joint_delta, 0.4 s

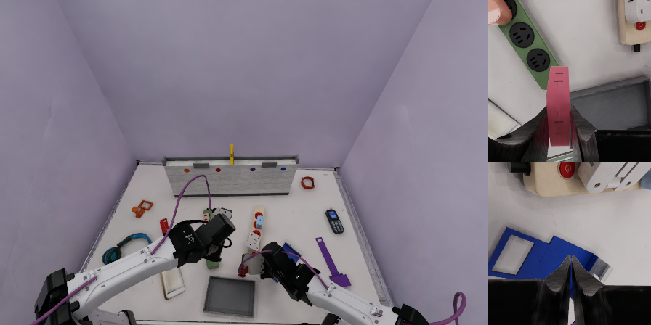R joints 45 69 30 -15 11 -51, 239 -152 65, 55 28 -79, 83 -6 56, 0. L joints -53 87 72 -50 -16 -31, 227 56 158, 47 -17 -87, -31 -95 2, 17. Camera -46 -24 880, 69 -1 -72, 1 -100 3

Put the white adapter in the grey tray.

R278582671330239396501 L408454418546419637483
